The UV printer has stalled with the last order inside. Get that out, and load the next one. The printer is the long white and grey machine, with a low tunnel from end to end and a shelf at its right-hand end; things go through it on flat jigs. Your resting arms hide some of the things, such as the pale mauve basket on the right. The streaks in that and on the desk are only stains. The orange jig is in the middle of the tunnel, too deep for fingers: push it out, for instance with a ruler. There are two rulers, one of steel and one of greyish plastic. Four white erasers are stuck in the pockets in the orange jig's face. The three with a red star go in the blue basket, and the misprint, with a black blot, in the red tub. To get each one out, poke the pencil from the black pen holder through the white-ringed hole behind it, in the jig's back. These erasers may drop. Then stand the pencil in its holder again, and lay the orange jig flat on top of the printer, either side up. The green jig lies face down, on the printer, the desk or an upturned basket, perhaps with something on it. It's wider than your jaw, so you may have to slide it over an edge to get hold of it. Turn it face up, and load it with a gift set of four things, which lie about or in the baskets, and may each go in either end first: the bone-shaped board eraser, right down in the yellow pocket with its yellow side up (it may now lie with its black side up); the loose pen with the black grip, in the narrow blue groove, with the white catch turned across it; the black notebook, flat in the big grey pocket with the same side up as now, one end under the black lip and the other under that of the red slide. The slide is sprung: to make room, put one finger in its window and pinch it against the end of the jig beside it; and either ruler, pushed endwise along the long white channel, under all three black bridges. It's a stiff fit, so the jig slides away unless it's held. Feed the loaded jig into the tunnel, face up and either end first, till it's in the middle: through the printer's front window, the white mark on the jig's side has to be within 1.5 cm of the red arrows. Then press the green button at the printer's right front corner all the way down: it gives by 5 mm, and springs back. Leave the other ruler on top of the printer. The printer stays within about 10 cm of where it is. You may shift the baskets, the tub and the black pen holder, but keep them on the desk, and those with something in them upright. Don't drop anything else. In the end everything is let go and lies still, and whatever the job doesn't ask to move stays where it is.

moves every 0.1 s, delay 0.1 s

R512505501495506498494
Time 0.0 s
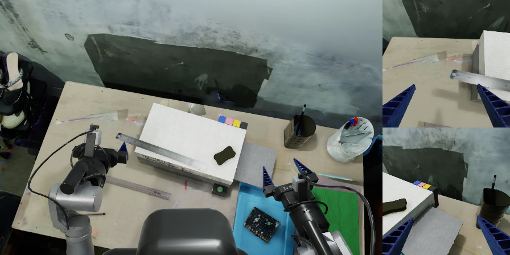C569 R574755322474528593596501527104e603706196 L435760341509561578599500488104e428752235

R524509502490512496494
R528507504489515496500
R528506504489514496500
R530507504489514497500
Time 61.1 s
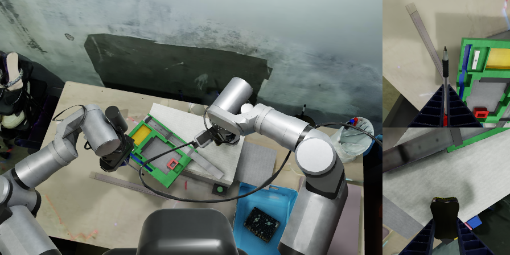C569 R531763346500600500445500584033e570670299 L451762323505600500558497581007e397697283

L508501508500502502495e509488510
L507505506500502502495e507487508
L504505505
L505504504
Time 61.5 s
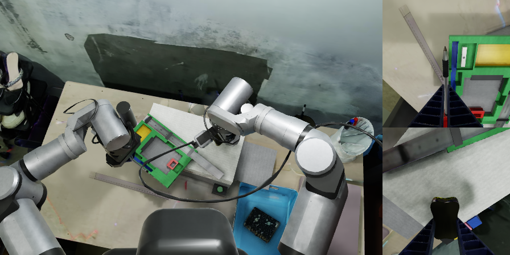C569 R531763346500600500445500584033e570670299 L455763326502600500561499579007e402695288

L505504504500502501495
L505504504
L505504503e505492505
L504503504500501501495e504490505
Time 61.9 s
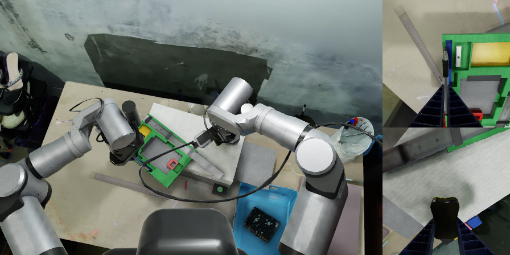C569 R531763346500600500445500584033e570670299 L457764327501600500563499578007e404695289

L501501503
hold
hold
hold
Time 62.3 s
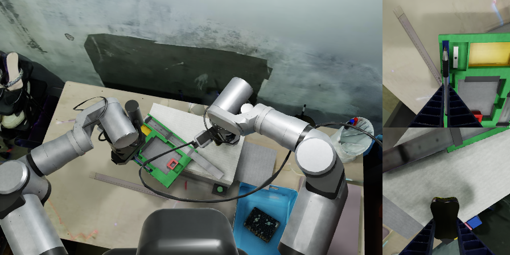C569 R531763346500600500445500584033e570670299 L457765328500600500563500578007e405693290

L500501502502500502495
L498502504504499504495
L499506502503500503495
L500510500501500502495
L502508498
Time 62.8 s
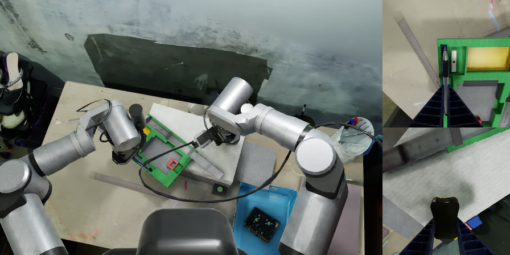C569 R531763346500600500445500584033e570670299 L457766329496600504562499578007e405693290

L504504497e501496501
L502504498498500497495e498496500
L500505500497500496495
L498506501497499497495
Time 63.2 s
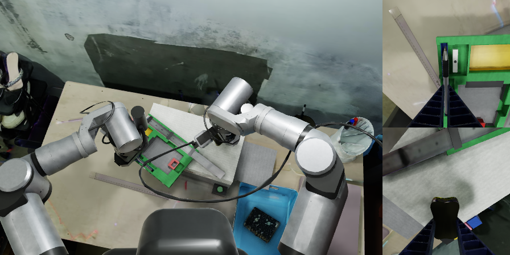C569 R531763346500600500445500584033e570670299 L458768328498600502563500578007e406692291

L499504500498500497495
L500502500499500498514
L499500500500500500507
hold
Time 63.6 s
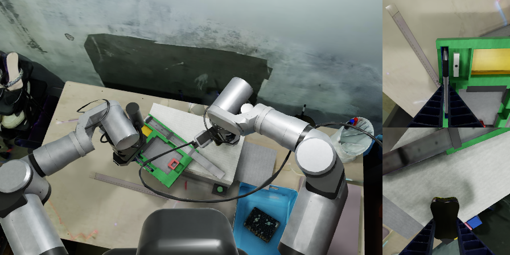C569 R531763346500600500445500584033e570670299 L457770329501600500563500578015e405693290

hold
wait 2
L499487501
L499474502
L495479510
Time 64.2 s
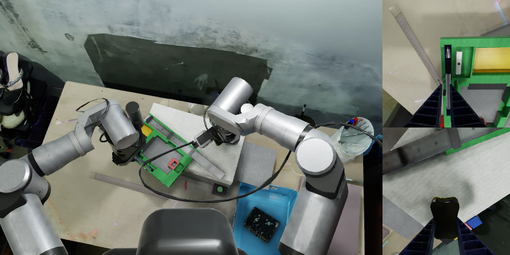C569 R531763346500600500445500584033e570670299 L457765329500600500563500578014e405692290

L492492514
L490499513
L494499511
L495499509
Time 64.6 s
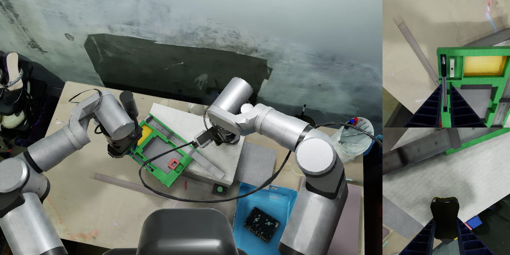C569 R531763346500600500445500584033e570670299 L454763333500600500563500578014e405690291

L496499507
L497499506
L498499505
L497499505e501493501
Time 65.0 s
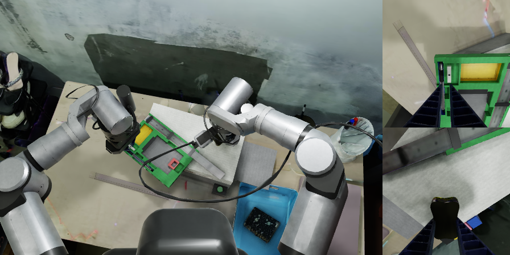C569 R531763346500600500445500584033e570670299 L453763336500600500563500578014e406689291

L497499506e501493501
L496500505
L498501502
hold
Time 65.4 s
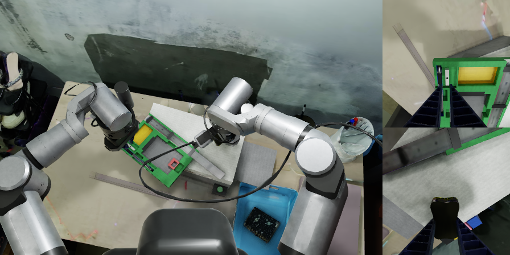C569 R531763346500600500445500584033e570670299 L452762338500600500563500578014e407688292

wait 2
L502508500500500500506
L504515500500500500506
L502518499
L500516500
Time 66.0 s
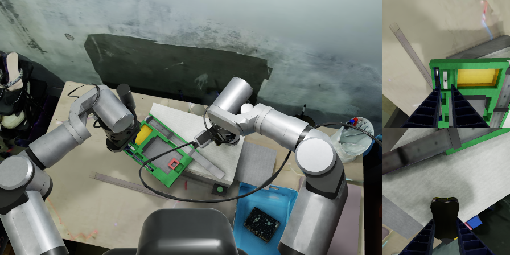C569 R531763346500600500445500584033e570670299 L453766338500600500563499578019e407689292

L499510500499500500488
L500504500499500500488
L500502500500500500493
L501502499
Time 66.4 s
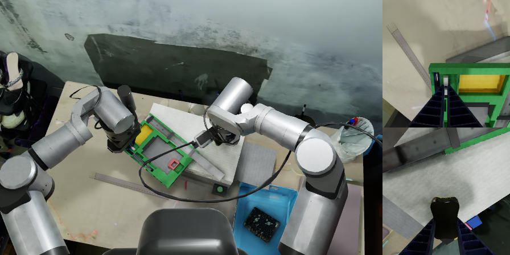C569 R531763346500600500445500584033e570670299 L452769338500600500563500578007e408691292

L501502499
L500502499
L500502499500523500506
L500502499500545500500
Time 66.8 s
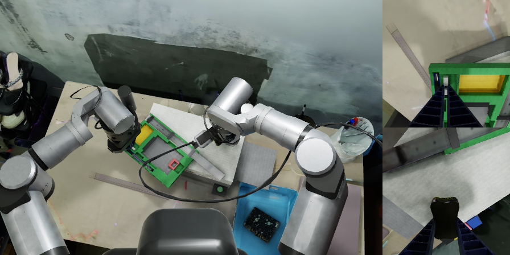C569 R531763346500600500445500584033e570670299 L453769338500600500569500573007e408691292

L500502499499551500500
L500502499499551500500
L500502499500551500500
L500502499500550500500
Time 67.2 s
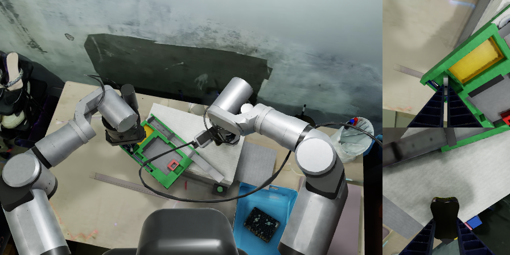C569 R531763346500600500445500584033e570670299 L453769338501600500600499506007e410691293

L500502499500551501500e503506501
L500502499500552501500e502507500
L501502498499529500514
L500502498499506500510
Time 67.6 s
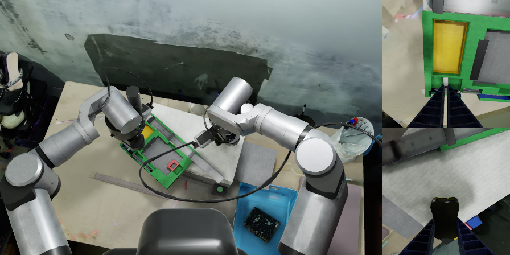C569 R531763346500600500445500584033e570670299 L453769339500600500579500439009e411692294

L499502499500500500506
L498502500
L498502499
L498502499
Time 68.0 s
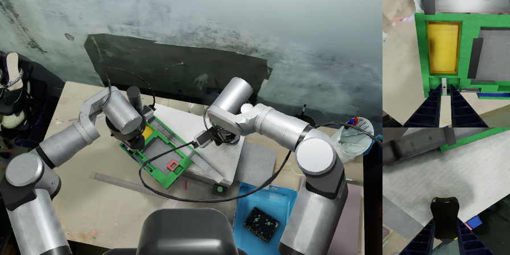C569 R531763346500600500445500584033e570670299 L453769338500600500577500436016e411691294

L498487499
L498472499
L500476502
L501492501
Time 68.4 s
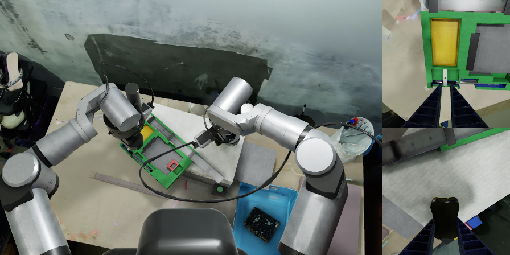C569 R531763346500600500445500584033e570670298 L452763338500600500577500437016e411689294

hold
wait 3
R496497497499504507490 L508494498498495494507
R493494493498508514490 L516489496496490487507
R493493493498510517490 L518486497495488485512
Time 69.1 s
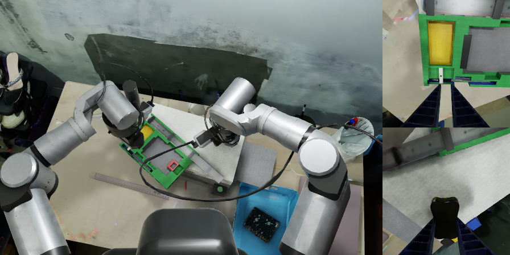C569 R529762345494600500448497586033e573670297 L455760337506600497580494440020e410689293

R491494492497509517490 L518487496494488485509
R492493492496510516490 L519486497494488485513
R493493492496510516490 L517486497493488486509
R492493492496510517490 L518487497492488486512
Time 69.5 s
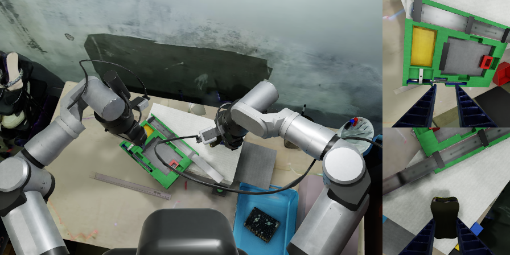C569 R526759342470595498463490592033e584671293 L463755334528596490585471456035e407690292

R493493492496509516490 L518487497492488486508
R493492493495509516490 L518487496492489487512
R493492493495509516490 L518486496491490487508
R494493493495510516490 L518486496490490486512
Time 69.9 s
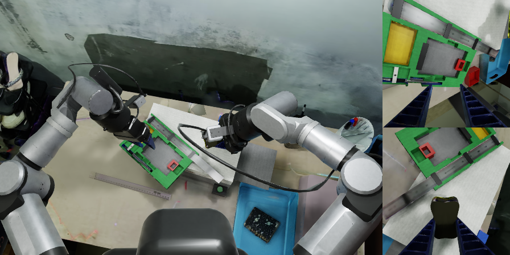C569 R522756338448585499478488597033e593674287 L471749332548587484583450475049e405692291

R494492492495510516490 L519487497490490486509
R495492492494509516490 L519487496489490487512
R495492492494508516490 L519487496488491487508
R495493493494509516490 L519487496488492487512
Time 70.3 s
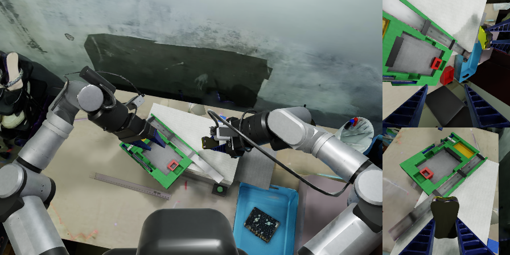C569 R518752335427568501495493600033e601679280 L480742329567571478572431498065e405697289

R495492493494509517490 L519487497488492487509
R496492493493508516490 L518486496487492487512
R496493493493508516490 L518487496486493487509
R495492494493508516490 L519487496486494487516
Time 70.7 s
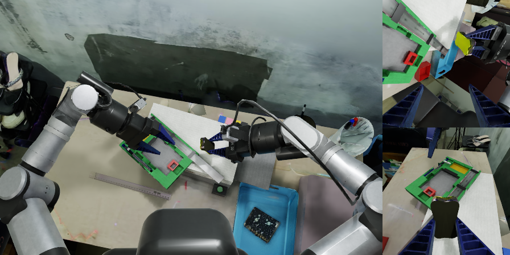C569 R515748332412548506508502600033e606685274 L488736327581552474557421520080e406702288

R496493493493507516490 L519487496486494488512
R496492493493507517490 L524493495489495490507
R496494492492506516490 L528499494492497492500
R497497495495504509490 L520500494495499496500
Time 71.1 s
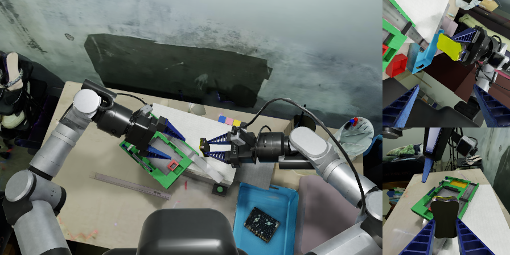C569 R513745329405529510515513598033e608691270 L496733325589537473545419536091e407707288

R497496496496504510490 L507499498
R495492494494505515490 L501499500
R495495492492505517490
R495494493493505517490
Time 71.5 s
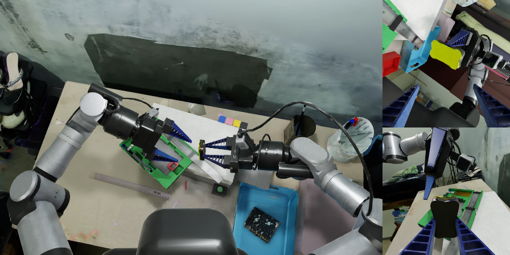C569 R511742327402512515517523596033e609698266 L499733323590534472543419539092e409709288

R495494493493506517490
R495494493493506517490
R498497496496503510490
R498498497496502509490
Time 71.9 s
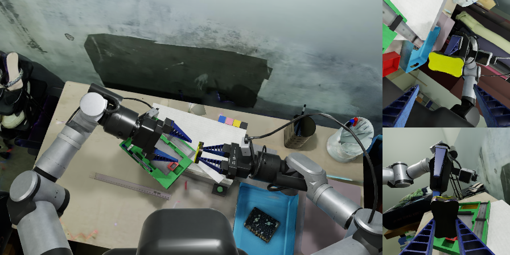C569 R508740324403490522517535592033e608708261 L499733324590534472543419539092e409709288

R498495498496503511490
R497497495496502511490
R500498498498501506490
R499499499498501505490
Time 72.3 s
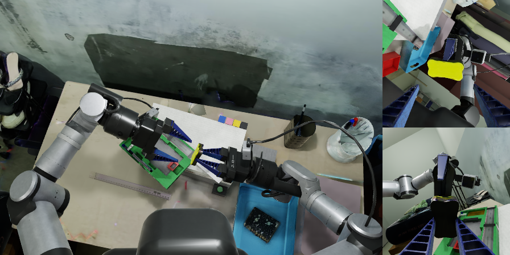C569 R507738322406477525513542590033e605715259 L499733324590534472543419539092e409709288

R498497498497502508490
R497497496496502510490e492519491
R499498497497501509490
R500499499499501504490
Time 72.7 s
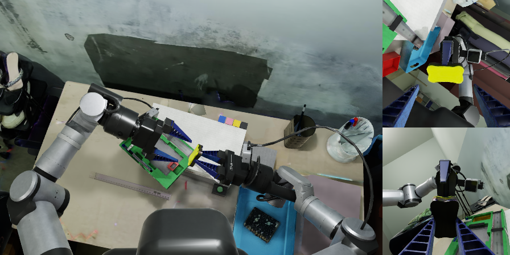C569 R506737321409467527510546588033e603720257 L499733324590534472543419539092e409709288

hold
hold
R502501501
R502501501
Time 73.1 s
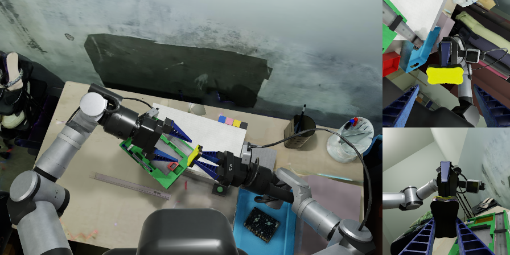C569 R506737321410466528509546588033e602721256 L499733324590534472543419539092e409709287

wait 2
L507504497
L512506495501500499500
L513508492
L508506495
L507505496
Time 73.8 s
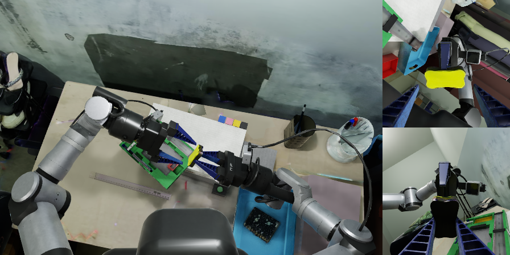C569 R506737321410466528510546588033e602721256 L503735322590534473542418538092e409711287

L507504497
L507504497
L507504497
L507504497
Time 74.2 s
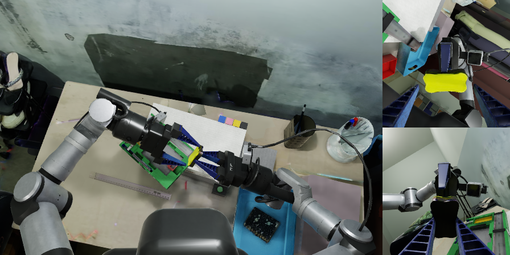C569 R506737321410466528510546588033e602721256 L506736321590534473542418538092e410712287

L506504497
L504503498
L504503498
L503503498500499500460
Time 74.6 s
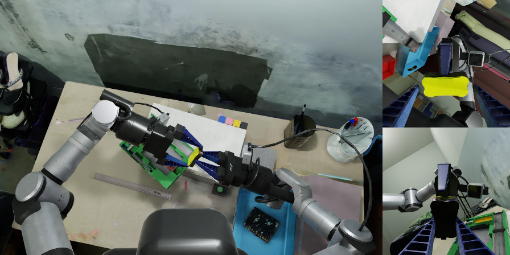C569 R506737321410466528510546588033e602721256 L507736321590534473542418538092e411712287

L501502498499499500460
L499502499499500500460
L499501500500500500460
L499501500500500500460
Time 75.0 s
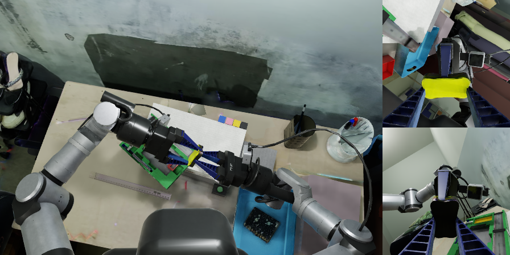C569 R506737321410466528510546588033e602721256 L508737320590533473542418539065e410713287

L499501500500500500460
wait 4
R500500500500500500531
R500500500500500500531
R500500500500500500526
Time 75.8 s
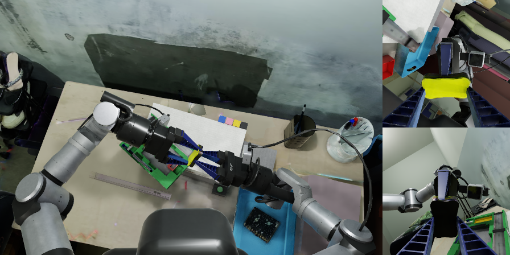C569 R506737321410466528510546588047e602721256 L508737320590533473542418539065e410713287

R499499500500500500507
hold
hold
hold
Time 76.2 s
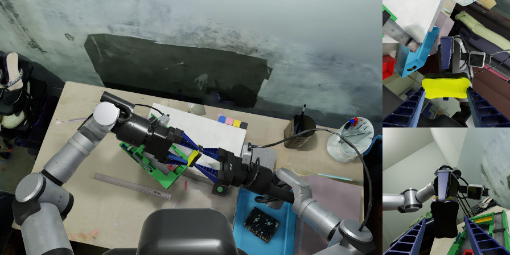C569 R506737321410466528510546588063e603721256 L508737320590533473542418539065e410712287

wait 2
R515500496 L492504505499499507490
R529500492 L484508510497498514490
R526502494 L485506510498498512490
R523508496498502493500 L484507510499497513490
R526513497496504485500 L479511512498496518490
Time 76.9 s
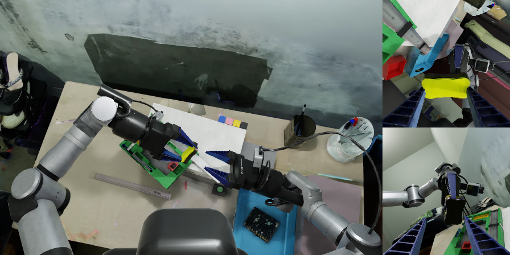C569 R516738318409469529512546588063e608714252 L502741324584549475555428543065e410706289

R530515496496505482507 L477510514498496519490
R529514493496505482507 L477510514498495519490
R529515491497505482500 L476510514498494519490
R528515490497504482500 L476509514498494519490
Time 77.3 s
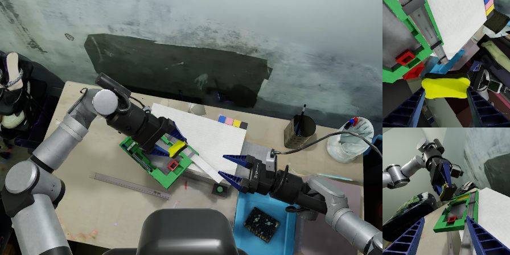C569 R529744316407497538532545583069e615698246 L492745330569570480569447549065e410697292

R528516488497504482507 L476510514499494519490
R529516487497504482507 L476510515500494519490
R517510490497502489500 L486505508500496511490
R516510489498502490500 L487505508500496510490e505497503
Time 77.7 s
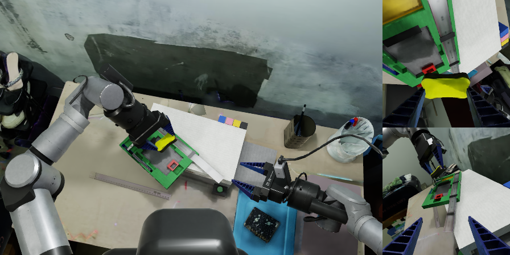C569 R539750312411518542545540579075e618683243 L484749336553583484575463555065e412691294

R523514486498503486500 L481509510500494514490e508495504
R518511488498502489500 L488504508500496509490
R517510486498502489508 L487505508501496510490
R523514483498502486508 L482509510501494514490
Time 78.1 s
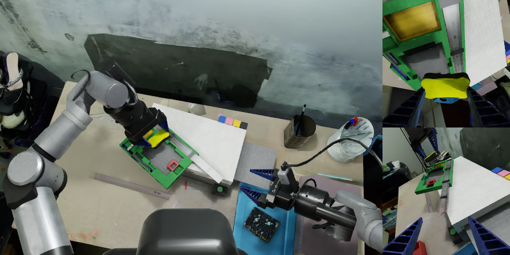C569 R546754308417533544554534577077e618672242 L478751339540591488576474560065e415689295

R519512484497501489500 L487505508501496511490
R518512482497501489500 L487505508501495511490
R522515479498502486500 L483507510501493513490
R519514480497502488500 L486506508501495511490
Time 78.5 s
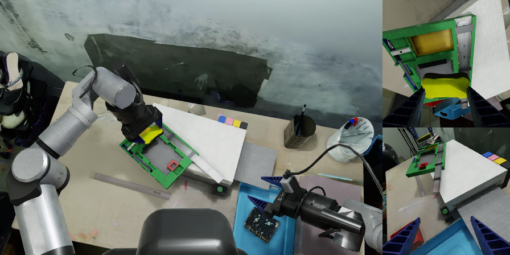C569 R556759300427551545563523574083e614659243 L471755344522597494574488567065e418686297

R518514478497501488507 L485506509502495511490
R522516477497500486507 L482508510502494514490
R518513480497500489500 L485506508502495511490
R516514481496499488500 L490513506502496508490
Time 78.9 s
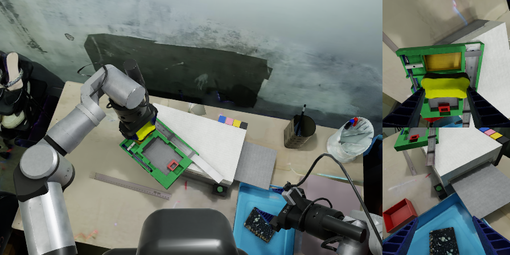C569 R563765293436564543566516573089e611652244 L465757348508600497570496571065e422685298

R519518478495499485500e493488504 L489522506502496507490
R513512484497499489500 L494519502500498505490
R510514484496498489509 L497508500
R513520481494497485509
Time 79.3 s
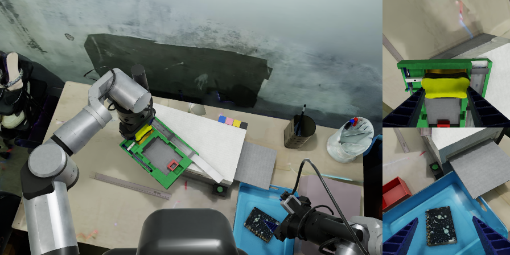C569 R569771285449577538567508574091e610649244 L462764350500600500567500574065e424686299

R509523481492496484505
R503523485492495485500
R498522489492494486506
R496520492493494488506
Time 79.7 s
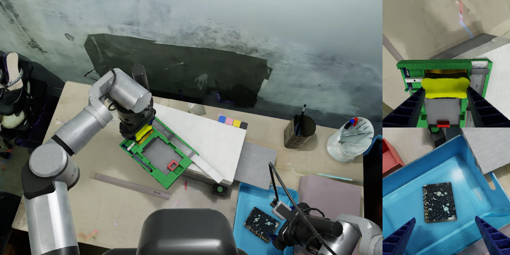C569 R574781278467591525563502578099e612654241 L462764350500600500567501574065e425686299

R495513495495496492500
R496511499498498496500
R496511500499498497500
R498511500499499498500
